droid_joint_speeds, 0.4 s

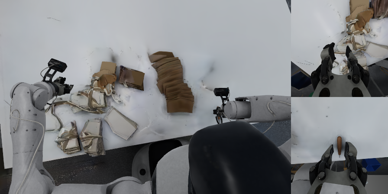R joints 52 -45 -80 -135 71 39 1, 248 -267 13, 7 -2 -100, -15 -99 1, 35. L joints -36 -16 34 -78 -7 -29 -58, 486 474 184, 36 -21 -91, -49 -87 1, 32. Camera 199 152 1072, 19 -3 -98, -17 -99 0

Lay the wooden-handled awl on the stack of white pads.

[0.02, 0.00, 0.00, -0.01, 0.00, 0.00, -0.01, 1.00, 0.00, 0.00, 0.00, 0.00, 0.00, 0.00, 0.00, 0.73]
